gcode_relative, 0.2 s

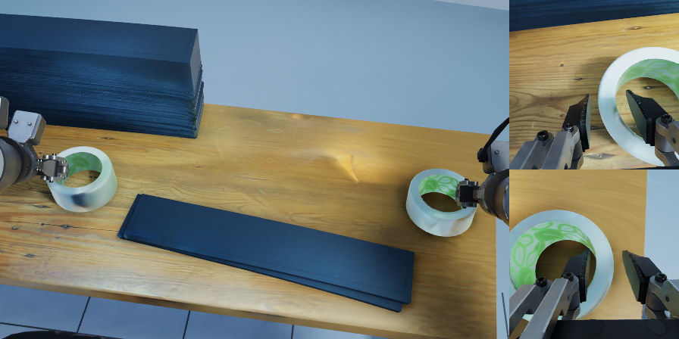R 767 -201 36, 61 5 -79, 9 -100 0, 35. L 690 469 36, 61 5 -79, 9 -100 0, 35. Camera 104 17 806, 64 13 -76, 20 -98 0

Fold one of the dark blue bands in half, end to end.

T1 G91 G1 X-0.4 Y-2.2 Z0.0 A0.0 B0.0 C0.0 S36.3
T2 G91 G1 X1.5 Y-1.5 Z0.0 A0.0 B0.0 C0.0 S36.2
